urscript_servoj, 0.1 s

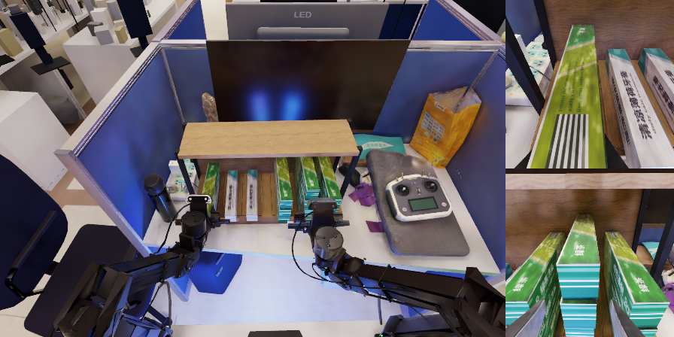R joints 45 77 29 43 48 5, 339 -130 207, 100 -1 -10, -1 -100 0, 58. L joints -19 82 28 35 -19 -5, 389 207 119, 93 -3 -37, -4 -100 0, 33. Camera -84 36 849, 66 1 -75, -1 -100 -3
servoj([0.7938, 1.3447, 0.5006, 0.7578, 0.8307, 0.0802]) # right
rq_move(86) # right
servoj([-0.3284, 1.4371, 0.4949, 0.6078, -0.3374, -0.0844]) # left
rq_move(159) # left

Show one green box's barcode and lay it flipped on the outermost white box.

servoj([0.7938, 1.3440, 0.5038, 0.7478, 0.8376, 0.0773]) # right
rq_move(87) # right
servoj([-0.3248, 1.4346, 0.4939, 0.6152, -0.3394, -0.0795]) # left
rq_move(255) # left
